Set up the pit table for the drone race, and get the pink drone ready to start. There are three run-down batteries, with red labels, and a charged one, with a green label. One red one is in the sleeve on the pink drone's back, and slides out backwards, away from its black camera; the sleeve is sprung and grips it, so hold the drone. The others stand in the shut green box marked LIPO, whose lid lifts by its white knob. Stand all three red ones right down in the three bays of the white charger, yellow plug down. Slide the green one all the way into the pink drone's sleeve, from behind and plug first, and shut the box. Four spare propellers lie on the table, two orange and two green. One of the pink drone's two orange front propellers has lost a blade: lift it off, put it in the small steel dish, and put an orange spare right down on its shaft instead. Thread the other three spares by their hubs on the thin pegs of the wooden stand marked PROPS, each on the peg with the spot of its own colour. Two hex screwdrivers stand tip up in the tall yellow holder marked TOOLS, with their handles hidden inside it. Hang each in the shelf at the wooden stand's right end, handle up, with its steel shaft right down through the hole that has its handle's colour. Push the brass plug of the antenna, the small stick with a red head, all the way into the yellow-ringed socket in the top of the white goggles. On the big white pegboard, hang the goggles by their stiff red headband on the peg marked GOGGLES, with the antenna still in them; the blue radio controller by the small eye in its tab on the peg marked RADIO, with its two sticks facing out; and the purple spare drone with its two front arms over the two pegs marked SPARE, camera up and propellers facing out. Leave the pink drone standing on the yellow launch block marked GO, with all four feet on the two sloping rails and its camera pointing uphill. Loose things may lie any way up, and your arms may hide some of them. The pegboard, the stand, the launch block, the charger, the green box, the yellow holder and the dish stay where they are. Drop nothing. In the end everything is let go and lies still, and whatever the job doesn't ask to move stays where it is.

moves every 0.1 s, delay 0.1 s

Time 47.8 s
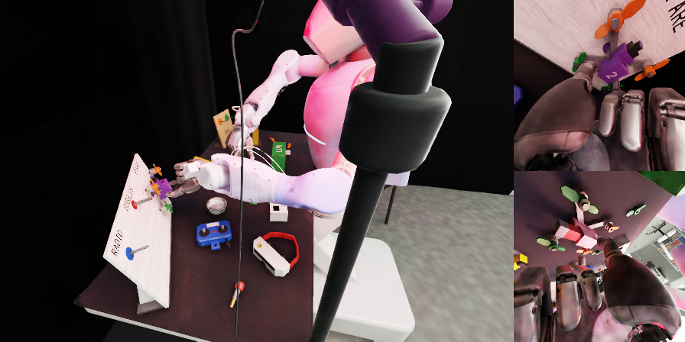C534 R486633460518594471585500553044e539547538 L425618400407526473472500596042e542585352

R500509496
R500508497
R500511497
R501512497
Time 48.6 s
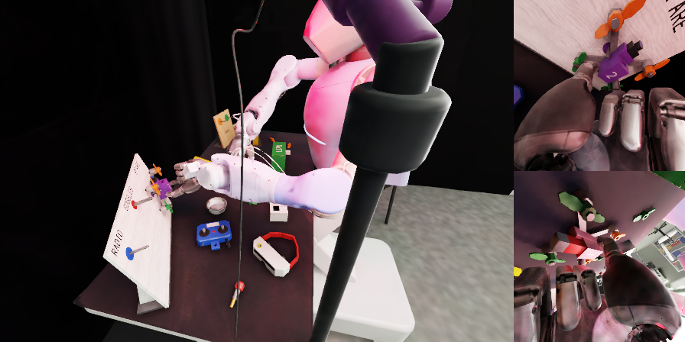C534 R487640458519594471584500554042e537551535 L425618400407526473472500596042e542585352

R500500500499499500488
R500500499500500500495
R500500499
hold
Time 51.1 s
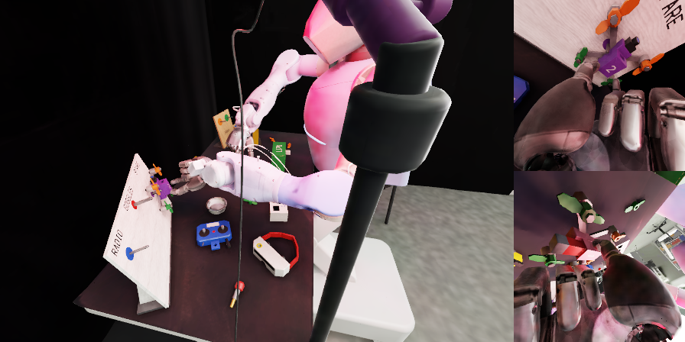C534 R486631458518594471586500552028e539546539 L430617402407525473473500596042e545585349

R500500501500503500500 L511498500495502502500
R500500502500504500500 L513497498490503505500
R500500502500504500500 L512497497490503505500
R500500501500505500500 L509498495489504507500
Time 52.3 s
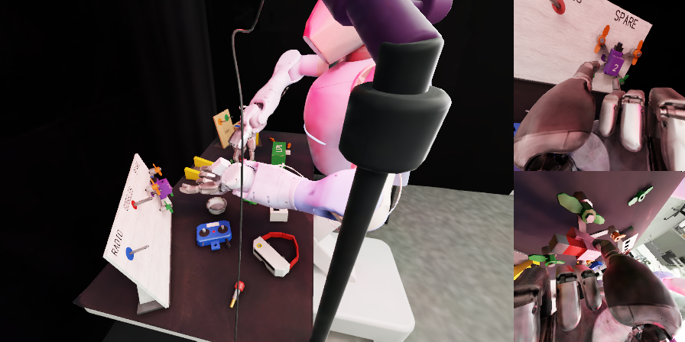C534 R486631460512594467594499533028e542546542 L440613395402480491482548586042e551577337

R499500502500506500500 L506498493485505509500
R499500502500506500500 L507498493485505509500
R499500502500506501500 L507498492485505508500
R500500502500506501500 L506498492484505508500
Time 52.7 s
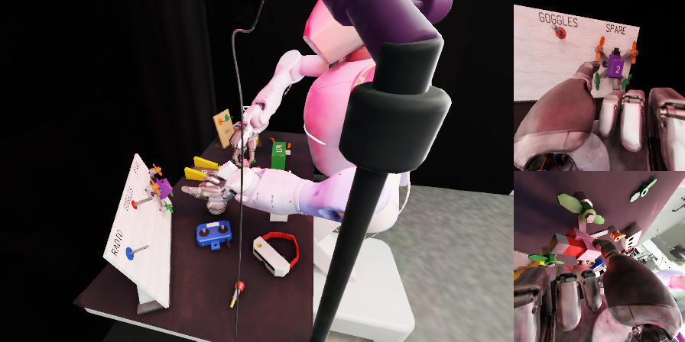C534 R486632461509594466597500525028e543547544 L443612392406467505481565574042e552574334

R500500502500506500500 L506498493484505509500
R499500502500506500500 L506498492485506509500
R499500502499506500500 L506498492485506509500
R500500502499506500500 L506499492485506509500
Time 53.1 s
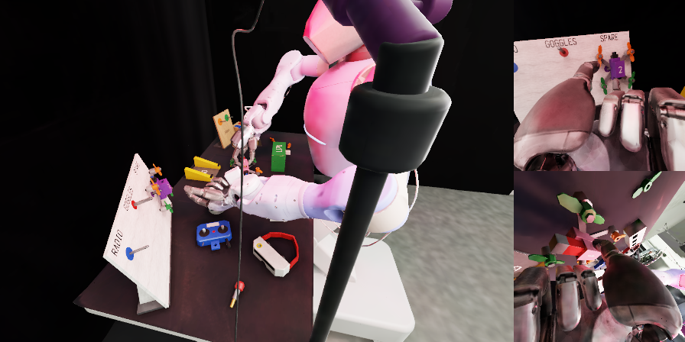C534 R486632462507594465598499519028e544547544 L445611389411458520478576561042e553570332

R500500503500506500500 L507500492485506508500
R499499502500506500500 L506500492485507508500
R499499502500506500500 L506500492485507508500
R500500502500506500500 L506500492486507508500
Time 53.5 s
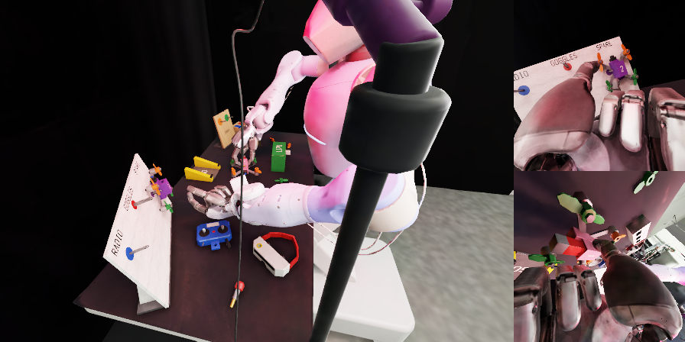C534 R486632462505594465599499511028e545548545 L448611386420454539473585545042e554567329

R500500502500506500500 L506501492486508508500
R499500502500506500500 L506502491485509507500
R499500503500506501500 L506502491485509507500
R500500503499506501500 L506502491486509507500
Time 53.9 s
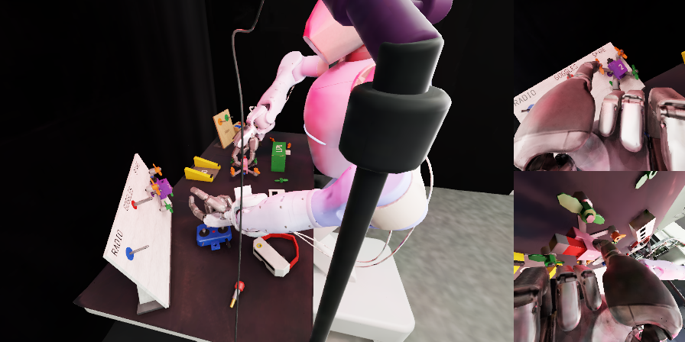C534 R485632463501594465600500502028e546548546 L451611383433457561467590528042e555563327

R500500502499506500500 L506502492486509507500
R500500502500506500500 L506502492486509507500
R499500502500506500500 L506503492486510506500
R499500503500506500500 L506504491486510506500
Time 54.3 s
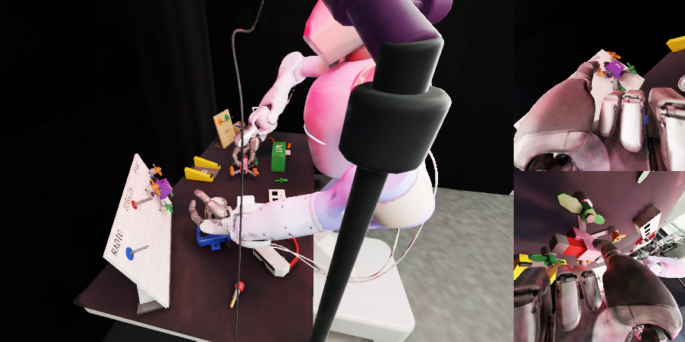C534 R485633464498593465600499494027e546549546 L454613380448466578461591514042e555560326

R500500503500506500500 L506504491486510506500
R500500502500506500500 L506504492486511505500
R500500502500506500500e497495498 L505504491486511505500
R500500502500506500500e497494498 L505505491486511505500
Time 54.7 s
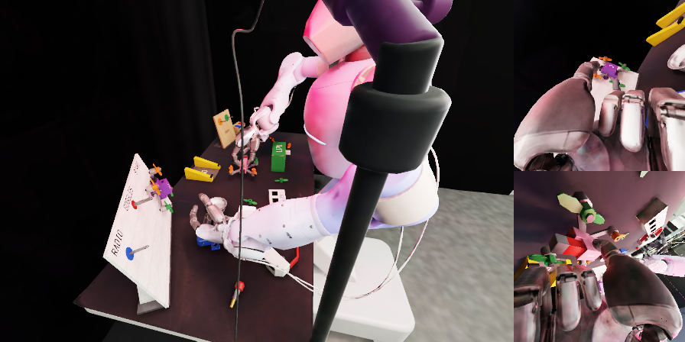C534 R485633465496593465599499487027e546549546 L456614377462478590455589503042e555558326

R500500502500506500500 L506506492486511505500
R500501503500506500500 L506506492486511504500
R500501503500506500500 L505506491487511504500
R500501502499506500500 L505506491487511504500
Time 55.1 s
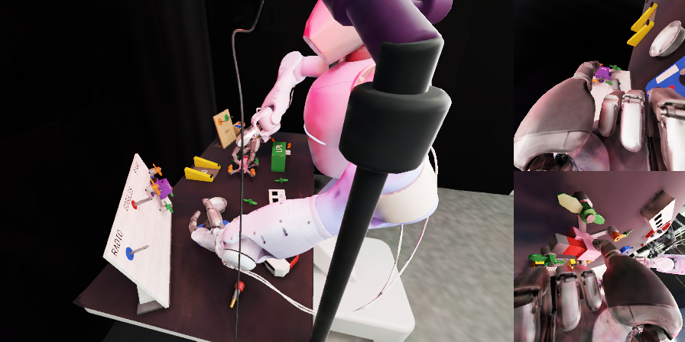C534 R485633466493594465598499479027e545548546 L459617373479496598449586492042e554557325

R500501502499506500500e495493496 L505506492486512503500
R500501503500505500500e493490495 L505506492486512503500
R500501502500505500500 L505507492487512504500
R500503502500505500500 L506507492487512503500
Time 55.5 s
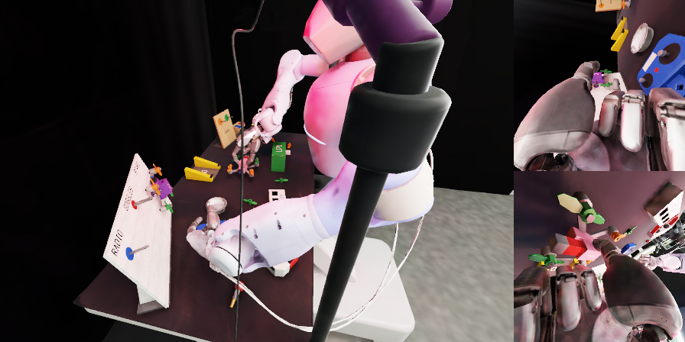C534 R485634467491593465596499471027e544546544 L462620369499519598442580484042e553556326

R500505501500503500500 L505506493487512503500
R500505501500503500500e493494493 L505507492486512503500
R501505502e492491492 L505507493487512503500
R500504501500502500500 L505506493487512504496
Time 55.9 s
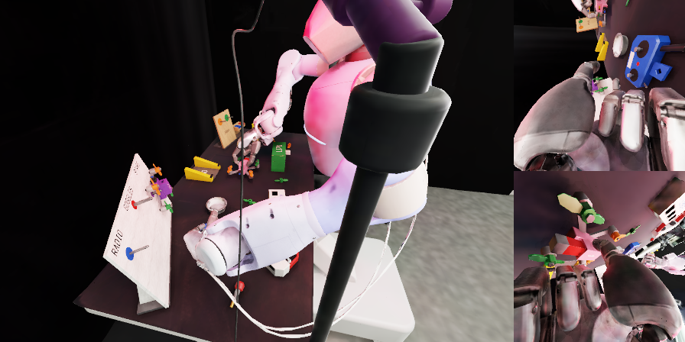C534 R485637467490593465595499469027e542546542 L464623366516539591435573480042e551555326

R500505501500503500500 L505506493487511504500
R500503501 L502503495493506502500
R501501501e493490492 L502502496494506501500
R501502501e491487490 L504505495491508502500
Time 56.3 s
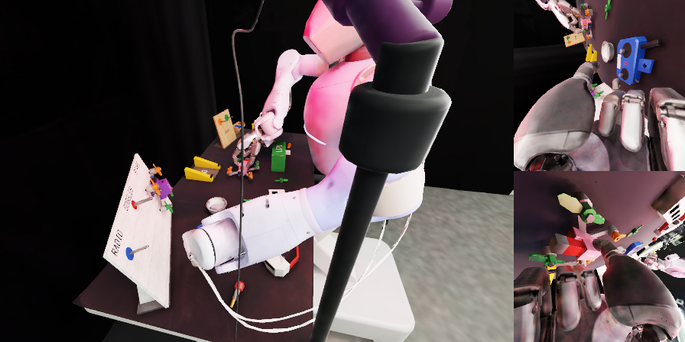C534 R485638467489593466594499467027e541545540 L466626364525552582430568478041e550555327

R500501501 L503504496492507502500
L503503496492507502500
R500501501 L503503496492507502500
Re492488489 L503503496493506502500
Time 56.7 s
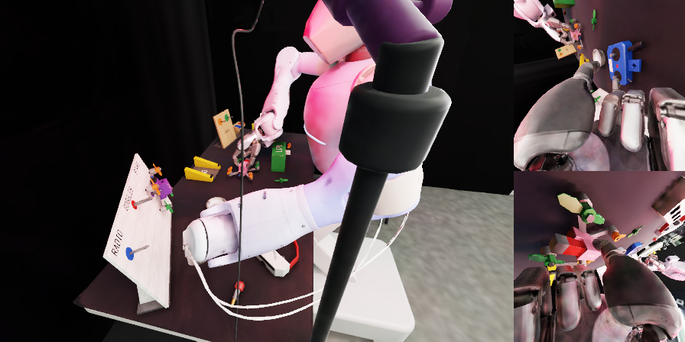C534 R485639467489593466594499467027e538541538 L467627362531562572426563477041e549554327

Re490485486 L503503497495506502500
L502502497495505501500
R501501501 L502502497495504501500
R501502501 L502502498495504501500
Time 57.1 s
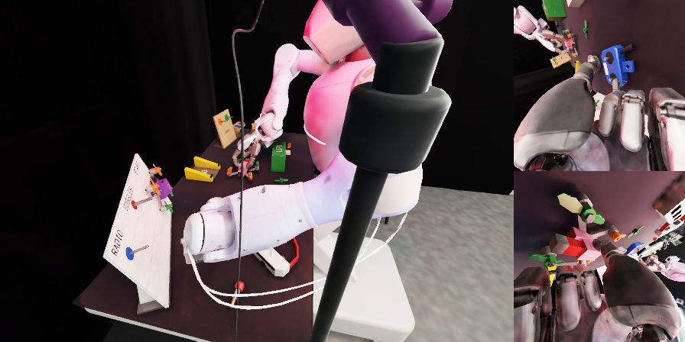C534 R485639467489593466594499467027e536538535 L468629361535568564423560478041e549554327

Re491486485 L501502498496504501500
Re491485484 L501502498496504501500
L502502498496504501500
L502502498496504501500
